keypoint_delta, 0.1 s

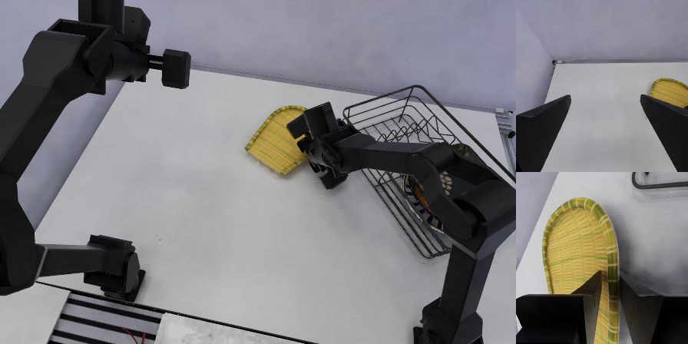R 135 679 511, -12 77 63, 55 58 -60, 14. L -199 426 527, 15 64 75, 98 1 -20, 86. Camera 709, 0 84 55, 100 -1 0

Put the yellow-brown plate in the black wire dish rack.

R504492495499496501483483519 L500500500500500500500500500
